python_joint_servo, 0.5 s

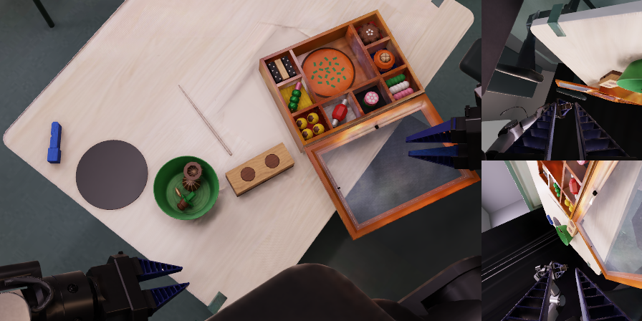R joints 22 -72 7 -65 -165 80 -105, 225 -412 160, 57 73 -39, -53 -4 -85, 34. L joints -22 39 -24 -97 99 79 -27, 251 28 129, -26 -80 -54, 95 -11 -29, 28. Camera 136 -16 1105, 23 -14 -96, -54 -84 0
right.servo_j([0.376, -1.262, 0.127, -1.137, -2.885, 1.391, -1.828])
right.gripper.move(0.034)
left.servo_j([-0.386, 0.675, -0.414, -1.687, 1.723, 1.385, -0.472])
left.gripper.move(0.028)

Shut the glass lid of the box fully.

right.servo_j([0.723, -0.727, -0.136, -1.120, -2.839, 1.348, -2.230])
